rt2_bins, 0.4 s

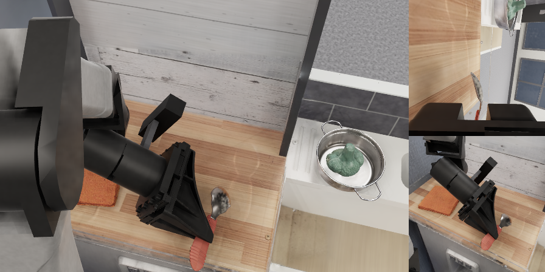R 206 -71 48, 1 -86 -52, 0 -52 86, 3. Camera -12 -128 603, 55 14 -82, 25 -97 0

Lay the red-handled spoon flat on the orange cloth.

0 133 167 132 226 133 132 255
